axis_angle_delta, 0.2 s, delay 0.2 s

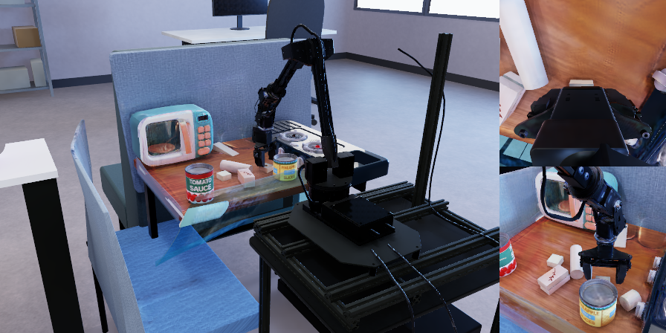R 314 -35 31, 1 0 -100, 39 -92 1, 49. Camera -681 590 503, 80 -46 -39, -50 -87 0

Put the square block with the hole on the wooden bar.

position: -0.2 0.0 -1.3; rotation: 0.99 -0.09 0.05 0.4; gripper: 5.0
